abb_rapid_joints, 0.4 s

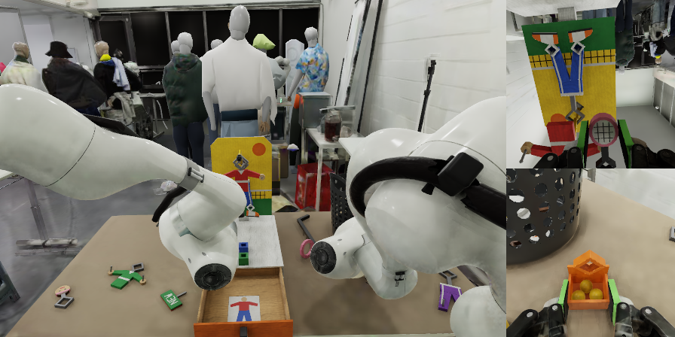R joints -64 -30 90 -153 -73 152 142, 474 -361 21, 63 -60 -50, -69 -73 0, 46. L joints -22 -7 -28 -144 117 116 37, 493 94 229, 100 3 -2, -3 100 0, 34. Camera -309 -14 611, 94 1 -34, 1 -100 -2
T_ROB_R: MoveAbsJ [-64.2,-29.8,89.9,-152.6,-72.9,151.8,141.8], vmax, fine, tool0;
T_ROB_R: g_MoveTo 46.4;
T_ROB_L: MoveAbsJ [-22.2,-7.3,-28.2,-143.7,116.8,116.4,36.9], vmax, fine, tool0;
T_ROB_L: g_MoveTo 33.6;

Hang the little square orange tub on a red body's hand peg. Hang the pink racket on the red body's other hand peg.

T_ROB_R: g_MoveTo 6.6;
T_ROB_L: MoveAbsJ [-21.4,-4.9,-27.5,-141.6,118.5,116.9,36.9], vmax, fine, tool0;
T_ROB_L: g_MoveTo 0.0;
